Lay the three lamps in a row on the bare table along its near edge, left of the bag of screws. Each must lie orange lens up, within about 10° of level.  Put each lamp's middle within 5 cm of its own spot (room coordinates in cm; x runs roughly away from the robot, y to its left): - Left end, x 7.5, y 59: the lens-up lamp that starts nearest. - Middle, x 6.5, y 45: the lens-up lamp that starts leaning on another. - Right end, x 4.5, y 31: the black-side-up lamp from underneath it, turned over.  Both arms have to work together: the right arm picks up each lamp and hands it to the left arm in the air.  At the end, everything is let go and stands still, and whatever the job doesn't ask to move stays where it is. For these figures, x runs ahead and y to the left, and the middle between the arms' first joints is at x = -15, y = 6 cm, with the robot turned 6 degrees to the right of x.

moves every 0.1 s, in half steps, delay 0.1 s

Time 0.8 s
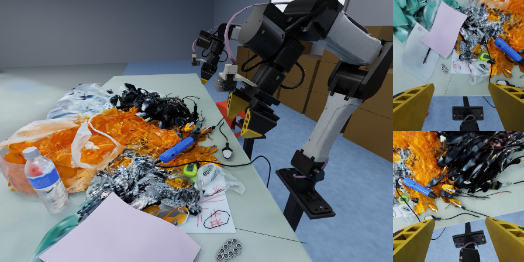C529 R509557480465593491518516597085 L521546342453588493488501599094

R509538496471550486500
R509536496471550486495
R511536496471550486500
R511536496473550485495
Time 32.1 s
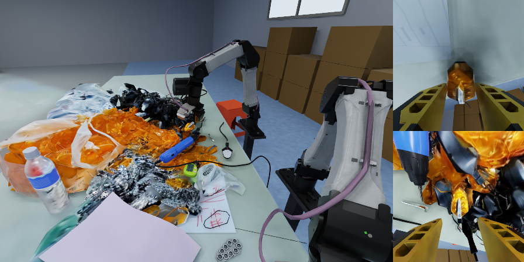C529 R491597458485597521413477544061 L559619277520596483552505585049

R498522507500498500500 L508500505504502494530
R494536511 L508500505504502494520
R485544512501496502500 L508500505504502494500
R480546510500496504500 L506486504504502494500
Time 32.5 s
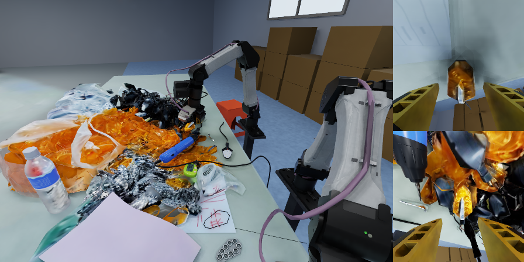C529 R493601460488597522413479545061 L559619277520596482552505585077

R477546507500494504500 L506474504504502494500
R478538504498494507500 L501446504505498496500
R477530502498496507500 L497424503505494496500
R481520501498496507500 L489408504503486497500
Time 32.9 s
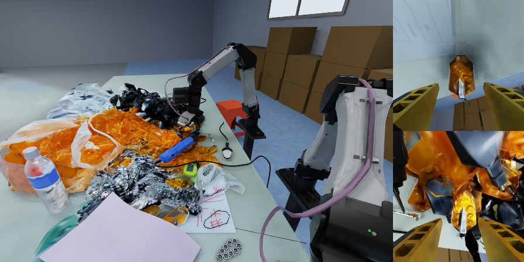C529 R491608462489597523412480544061 L559616276521596483552503585077

R482512498498496505500 L485406512503482497500
R486508497498496505500 L486416520505480496500
R489504498498496505500 L495440526507482495500
R490502497 L502450527507484495500
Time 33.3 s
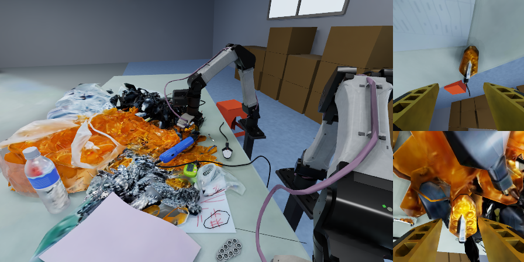C529 R490611462488597522413479544061 L555604274521596483546505588077

R492500497 L505458528507484495500
R492500497 L500460523505486496500
R492498497 L499462520505488496500
R494500496 L498466518503490497500
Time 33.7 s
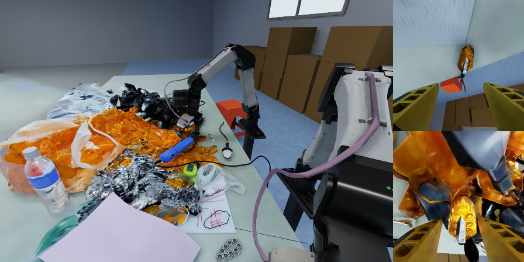C529 R490611462487597522413478543061 L554598276523596486540504591077

R495498498 L502474516505492496500
R495500498 L502478516505494496500
R495500498 L501478514505494496500
R495498498 L499476515503494497500
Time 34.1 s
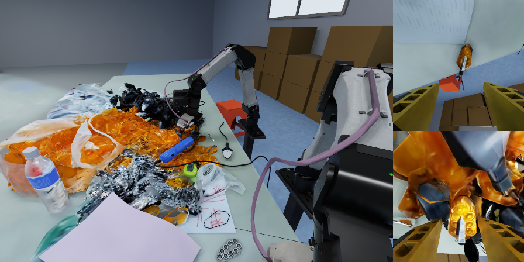C529 R490611462487597522413478543061 L554595276523596487537504593077

R494498496 L499482513503494497500
R494498496 L501488513505496496500
R494498496 L502492512503498497500
R494498496 L504494509
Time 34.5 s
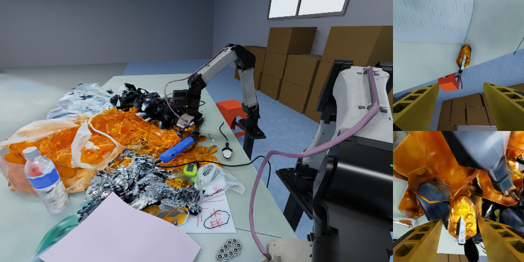C529 R490611462487597522413478543061 L553593277524596487535504594077

R494498496 L504496509
R495498498 L504496509
R497498497 L504496509
L504496509
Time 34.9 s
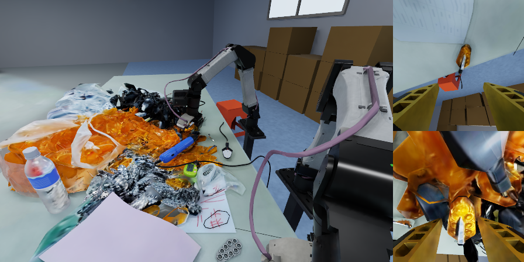C529 R490611462486597522412478543061 L553593277524596488535503594077

L503496507
L502496506
L501496504
L501496502
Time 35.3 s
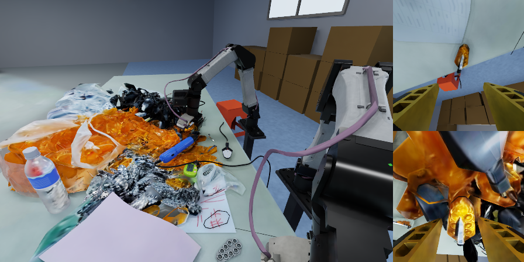C529 R489611462486597522412478543061 L553593278525596489535502594077

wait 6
L499496498
L499496498
R500498500500500500492
R500498500500500500492
R500498500500500500484
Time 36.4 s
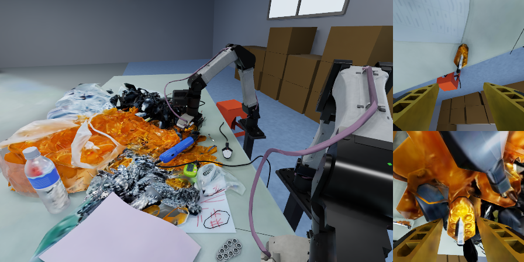C529 R489611462486597522412478542056 L554592278525596489535501594077

R500498500500500500484
R500498500500500500484
R500498500500500500484
R498498501500500500492
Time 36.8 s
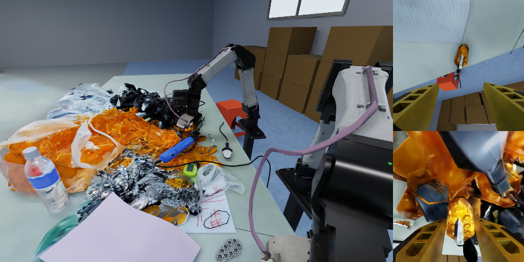C529 R489611462486597522412478542047 L553592278525596489535502594077

R497498499500500500492
R502480495500500500492
R505462492
R510434487499502503490 L482492503495494504500
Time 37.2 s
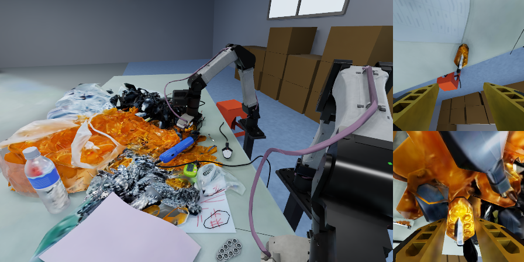C529 R490611462487597522412478542047 L553592278525596489535502594077

R509406484498504507490 L466484507490490506500
R505410481497506510490 L464484507490490506500
R499408481495512515490 L456478513485484510500
R500412483493518516490 L448470516482480514500
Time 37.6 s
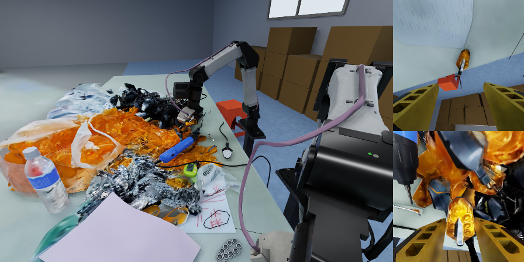C529 R491601460484596521413476543047 L549591279524596486532506594077

R495406481491522521490 L438462518477476518500
R492396479489524526490 L431452522474474523500
R490390480486526529490 L432448524473470525500
R492396484487526527490 L436450523476470526500
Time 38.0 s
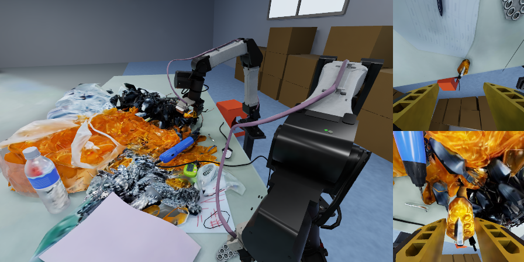C529 R490588457478596518419471551047 L539587283519596480524515596077

R496398484485528527490 L437452525477470528495
R501398485485528527490 L435452527479470529495
R503402486485528527490 L440454528481470529500
R505396490483528528490 L439450532482470531500
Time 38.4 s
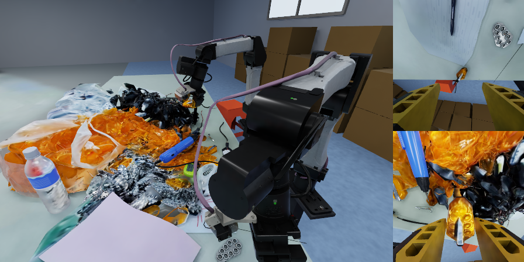C529 R490575455469594515429467562047 L528582289512596473511526596073

R508392493481530529490 L441448536483470532500
R509398496483528528490 L445450536483470532500
R514396497481528529490 L446446538486470535500
R519396499479528529490 L445444541487470537500
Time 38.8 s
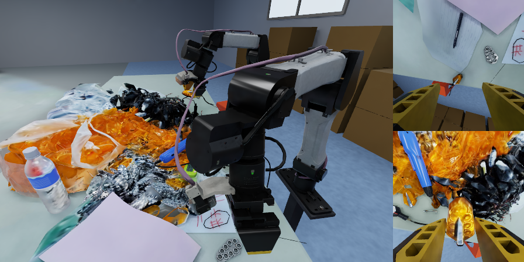C529 R491561453460591510441466573047 L519576296503595468497532595073

R520400501480528527490 L447446535488472537500
R524398501477528528490 L448446542489472539495
R527398503477528528490 L449444545492470542500
R526408505478526526490 L452448542494472539500
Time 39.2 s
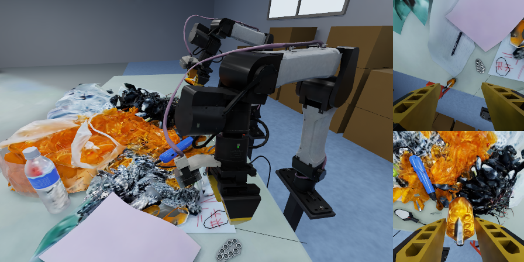C529 R495548452451587506453468582047 L511570304494593464482534592070

R523414504476528526490 L451442545495472543500
R520422501473530525490 L452442547496472545500
R515434501474528523490 L456446543497474542500
R509436496473530523490 L456440547500474543500
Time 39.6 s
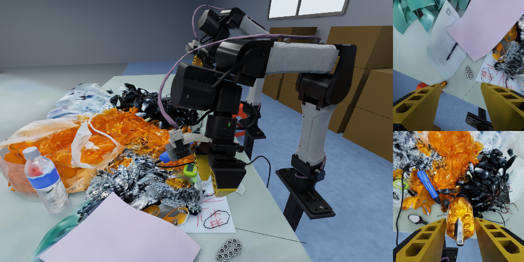C529 R499538452444583502465474590047 L504565314484591463468531590069

R507438495470532522490 L455438550502472544500
R504442494472530522490 L460442546503476542500
R502444493468532523490 L465442552506476543500
R499444492466532524490 L467440553508474544500
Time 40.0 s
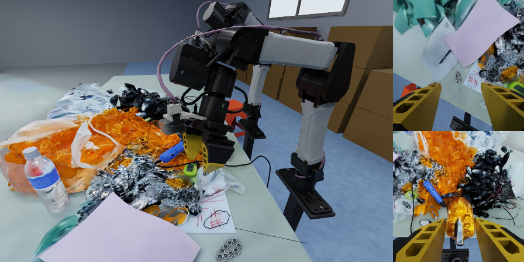C529 R502532451440580500477483596047 L498559324473589463455522587069

R497448493470530522490 L469442548508476542500
R494444490466530522490 L469438553510476543495
R490444487464532523490 L472436554513476544495
R490450487467530521490 L474442549512478542500
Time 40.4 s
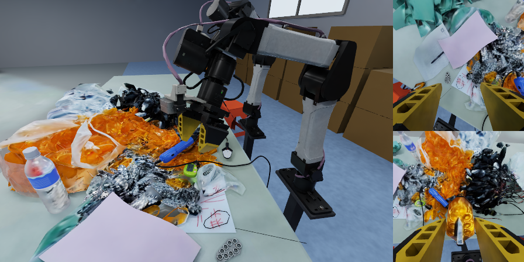C529 R503529449436577497490495599047 L495553334464586465445510583066

R489452483465530520490 L477438552515478544500
R485452482463532521490 L479436555519476544500
R483452485465530520490 L480442548517480538500
R480452482463532521490 L482438552520480540500
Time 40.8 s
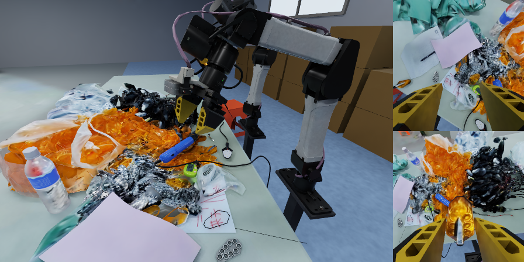C529 R503526446434575494501509600047 L493547345454583469438495579065

R478454476459532520490 L484438558522478541500
R476456477463530521490 L486442548521480537500
R473456474460530520490 L489438554524480540495
R472456472458532518490 L491434555529480540495
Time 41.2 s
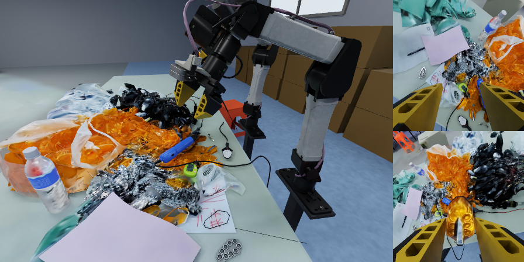C529 R504524443431572492513523596047 L492542355445580474435479573064

R473458474464528518490 L492440546524482536500
R471460470462530517490 L494436552527484537500
R471460468457532517490 L498434555532482537500
R472460472462528517490 L498442546527484532500
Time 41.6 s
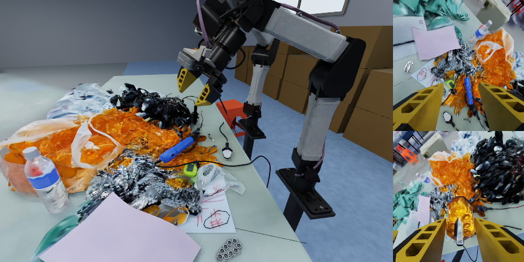C529 R503522440429570489523537590047 L493536364438576480434462565060

R471458470460530518490 L502436549533484535500
R473456468455532517490 L505434552537482535500
R474460471462526517490 L501444542531486529500
R473460470459528516490 L505438547535486529500
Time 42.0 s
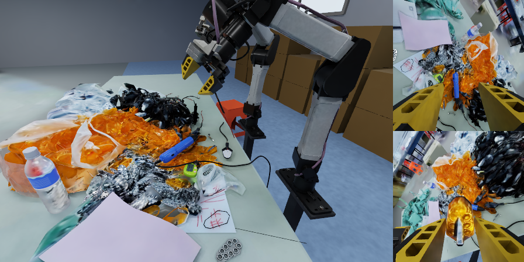C529 R502521436427567487532551580047 L495530374431572488435447554060

R473458468455530515490 L509434550539484530500
R474462471462526513490 L505446541532488526500
R475460469458528514490 L514440546538488526495
R476458466454530514490 L516436547542486526495
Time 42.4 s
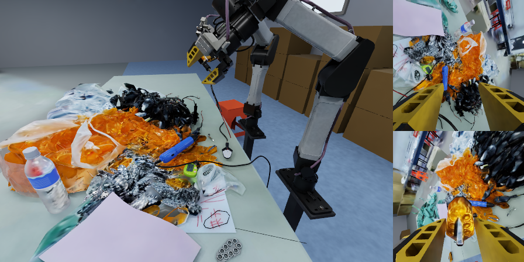C529 R501520432425564484540562567047 L498525382426567496438434542059

R478460472460524513490 L510444537535488523500
R478460470458526512490 L516440541539490523500
R476458466453528512490 L518438540543488522500
R480460469460524513490 L513446534536490520500
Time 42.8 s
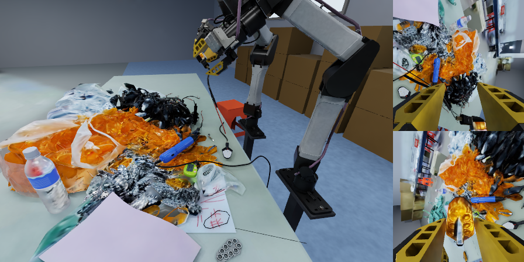C529 R500518428424562482546572552047 L502520390422563504441425528056

R480460471460524513490 L516444535538492520500
R479460474462524513490 L515448527537490518500
R479462474461524511490 L516448530536492516500
R481466477468520510490 L509452522530492516500
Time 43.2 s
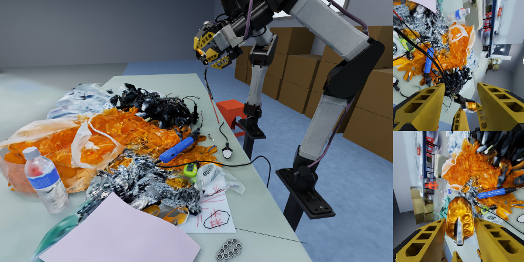C529 R500517424422559479550578537047 L506515396420559512443419514056

R481464479470518512490 L506456517527492515500
R483462483473516513490 L505460513525494514500
R483464483475514512490 L505462513522494513500
R483466483476514511490 L502462512520496514500
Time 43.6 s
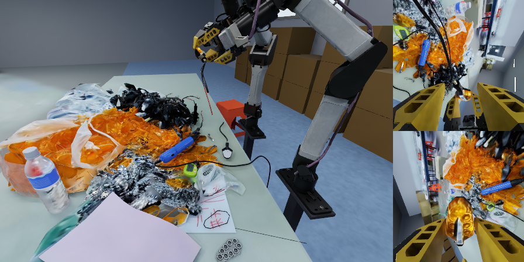C529 R500516422421558478552581526047 L509512399419556517444417504056

R483466483478514511490 L502464512520496514500
R483468483481512512490 L502464512520496512500
R483466485481512512490 L502464512520496512500
R484468487483512511490 L499466509515496511500
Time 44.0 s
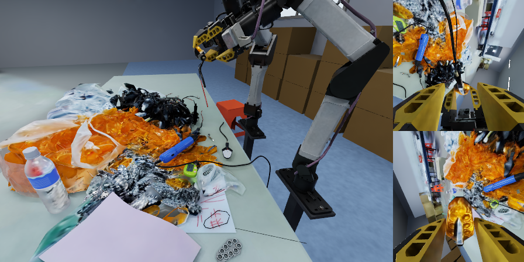C529 R500516421421557477554582519047 L511510401418554520445417498056

R485468489485510512490 L498472505511498511500
R484470491487508511490 L494476502509498512500
R484470493490508513490 L494478500506498510500
R484470493490508513490 L492480501506498510500
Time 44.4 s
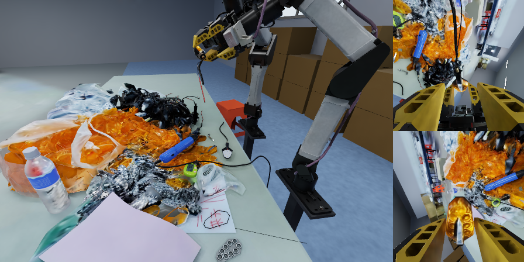C529 R500515420421556477554583516047 L511509402418552521445416495056

R484470493490506513490 L492482501506498510500
R484470493490506513490 L492482501506498510500
R484470493490506513490 L492482501505498509500
R484472493492506512490 L490484502505498509500
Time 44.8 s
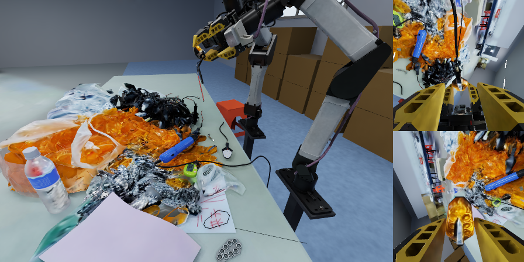C529 R500515420421556477554583515047 L512508402417552521446416494056

R485472495492506512490 L491484504504498509500
R485472495492506512490 L491484504504498509500
R485472495492506512490 L490484502504498509500
R485472495492506512490 L490484502504498509500
R485472495492506512490 L490484502504498509500
R487476494493506509490 L488484502504498509500
R492480495495504508490 L490484502504498509500
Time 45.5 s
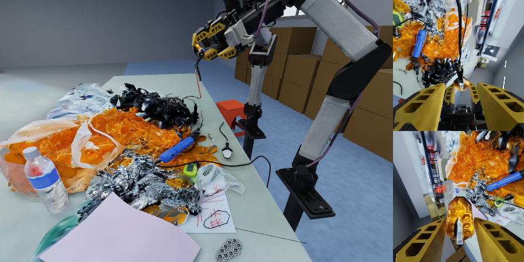C529 R499514420419554477552584513047 L512508402417552522446416494056

R494490496498502505490 L490484502504498509500
R499496496 L490484502504498509500
L490484502504498509500
L490484502504498509500
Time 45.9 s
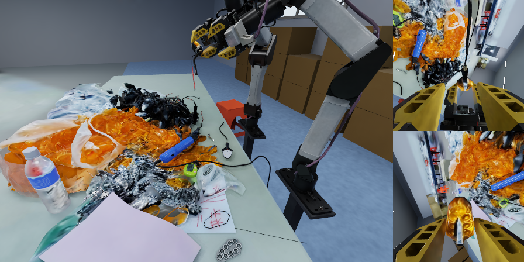C529 R498512419417551477550586511047 L512508402417551521446416494056

L490486502503498507500
L493492503
L496496501
hold
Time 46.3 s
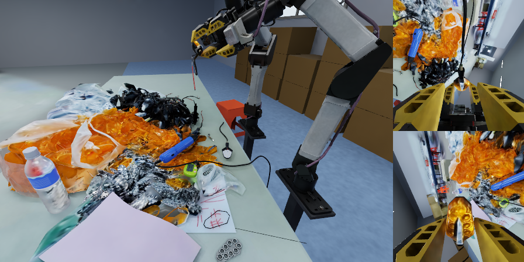C529 R498512419417551477550586511047 L511506402415549521449414492056

hold
hold
L488506507502500499500
L477510513
L466516517504500499500
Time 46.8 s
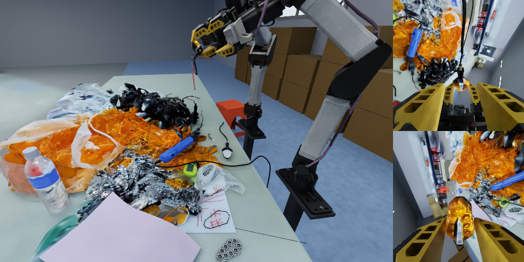C529 R498511419417551477550586511047 L510506402415548521449414491056

L459520520
L456526524504500494500
L463524521502500495500
L469522519
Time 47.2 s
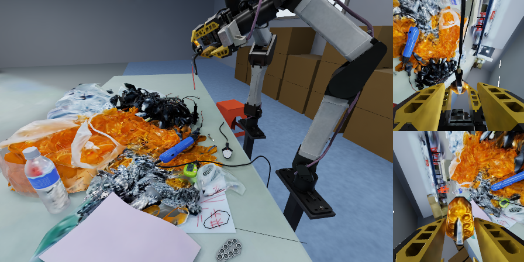C529 R498511419417551477550586511047 L506508404414547521450414490056

L473518515
L473518513
L473520513
L471524513
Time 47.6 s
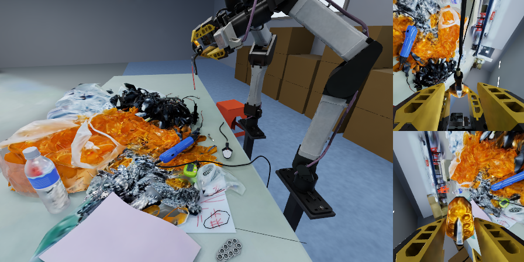C529 R498511419417551477550586511047 L504508405414547521450414489056

L471526513500504496500
L475522514500504496500
L481518512500504496500
L485514512
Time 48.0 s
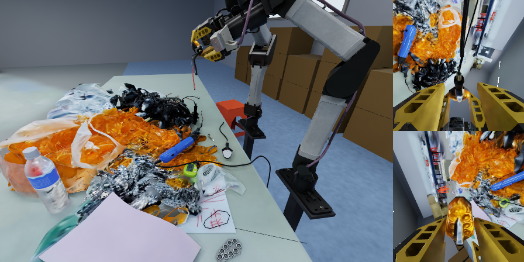C529 R498511419417551477550586511047 L502510405414547521450414488056

L487514510
L487514510
L487514510
L487514510
L487514510
L488514509
L490510506
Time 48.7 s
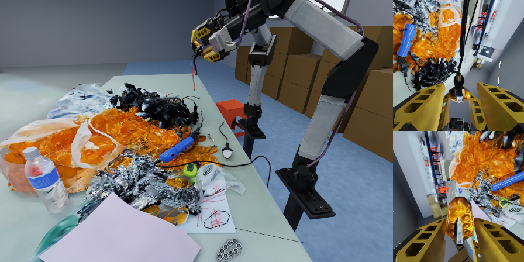C529 R498512419417551477550586511047 L501511406415548521449414489056

L495504504
hold
L498500501500502500492
L498500501500500500492
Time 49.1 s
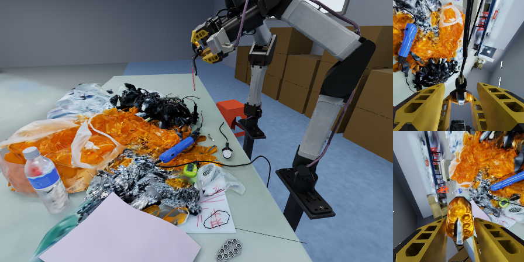C529 R498512419417551477550586511047 L500512406415549522448415489054

L498500501500500500484
L498500501500500500484
L498500501500500500484
L498500501500500500484
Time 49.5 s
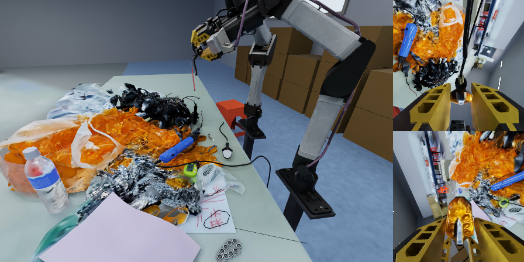C529 R498512419417551477550586511047 L500512406415549522448415489033

L498500501500500500484
L498500501500500500484
L498500501500500500492
L498500501500500500492
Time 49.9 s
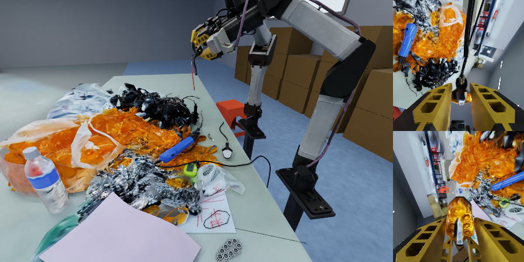C529 R498511419417551477549586511047 L500512406415549522448415489031

L498500501500500500492
hold
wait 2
R501502502499500498525
R501502502499500498525
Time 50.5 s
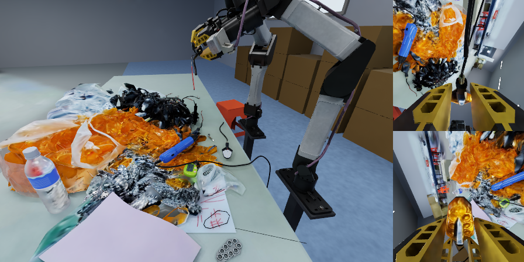C529 R498511419417551477549586511050 L500512406415549522448415489031

R500500500499500498517
L505492496
L507488495
L507488495
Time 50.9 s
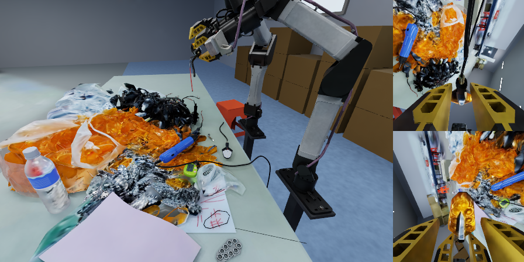C529 R498512419417551477550586511070 L499513407416550521447416490031

R514488514 L507488495
R527480526 L507488495
R545470545502498499500 L507488495
R559466559506496500500 L507490497
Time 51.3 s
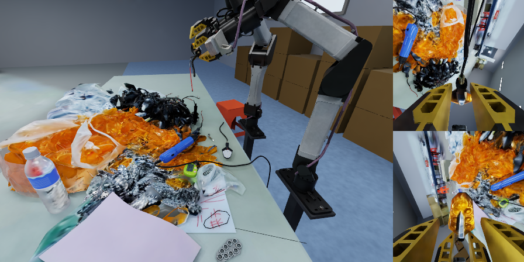C529 R499511420417551478550586511070 L499513407416550521447416490031

R553468554504496500500 L507492497
R537490546519490499500 L494506479497498499490
R515518533533484498500 L485520461493494494490
R499536520541480495500 L476538443490490491490
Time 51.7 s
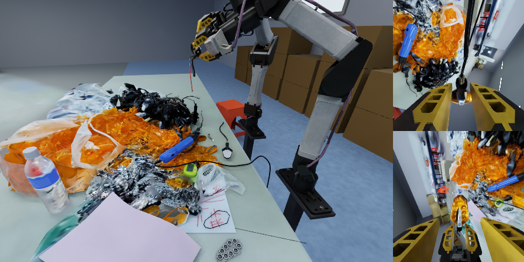C529 R504507426417552477549586515070 L498513405416550521448416489031

R492544514543478494500 L474554437488490485490
R491542510540478493500 L474566437486490482490
R496532506528482495500 L486546458489496487490
R493532505528482494500 L489548459490496487490
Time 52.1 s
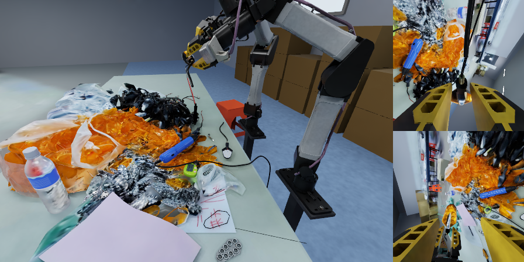C529 R503512428420557481549580534070 L493518394417555511444418488031

R491536504529482493500 L488556453489496483490
R488538507532480494500 L485566439488492481490
R491534504526484494500 L491552454490494485490
R491536504525482492500 L494556457491496482490
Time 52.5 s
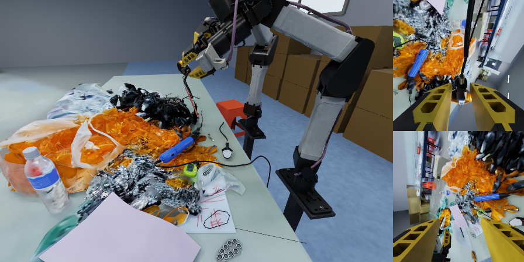C529 R501516429423561483548574547070 L490524385420560504440421487031

R489534504526480494500 L494556451493496481490
R486540508529478493500 L493568436491492478490
R490532502523482493500 L496560452493494481490
R490528502521480494500 L500562457492496479490
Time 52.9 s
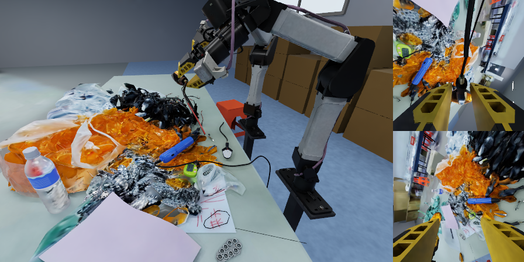C529 R500521430426566485546566560070 L488529375423564498437424486031

R489532504523480493500 L501566452494496479490
R486540508527478492500 L501574437495494476490
R491532504521482494500 L503562452496496478490
R490532502521480494500 L506560455497496480490
